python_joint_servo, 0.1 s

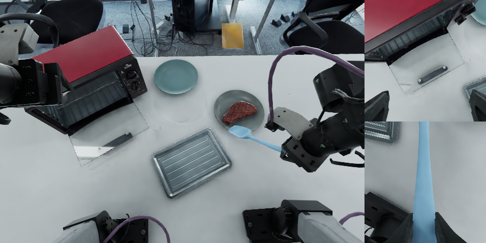R joints -5 62 55 -82 -4 -40, 152 -230 170, 3 8 -100, 58 -82 -4, 16. L joints 13 74 90 -79 6 11, 272 277 314, 47 0 -88, 2 -100 1, 75. Camera 53 20 591, 44 0 -90, -6 -100 -3
right.servo_j([-0.092, 1.076, 0.957, -1.426, -0.076, -0.698])
right.gripper.move(0.016)
left.servo_j([0.235, 1.290, 1.577, -1.381, 0.110, 0.192])
left.gripper.move(0.075)

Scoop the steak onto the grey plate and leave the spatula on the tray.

right.servo_j([-0.076, 1.014, 0.861, -1.306, -0.232, -0.909])
right.gripper.move(0.000)
left.gripper.move(0.076)
